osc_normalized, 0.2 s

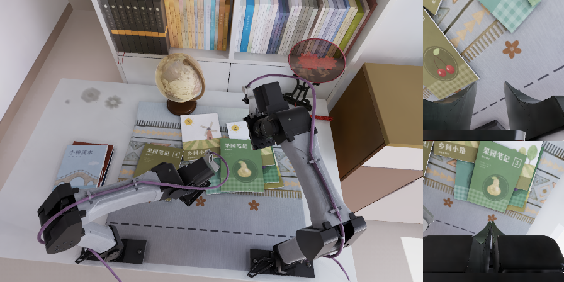R 301 -155 280, 44 17 -88, 37 -93 0, 0. L 191 51 110, 39 -15 -91, -64 -76 -14, 43. Camera -100 -35 966, 50 2 -87, 7 -100 2

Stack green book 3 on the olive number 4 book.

[0.000, 0.000, 0.000, 0.000, 0.000, 0.000, 1.00, 0.107, -0.078, 0.000, -0.110, 0.068, 0.048, -0.06]
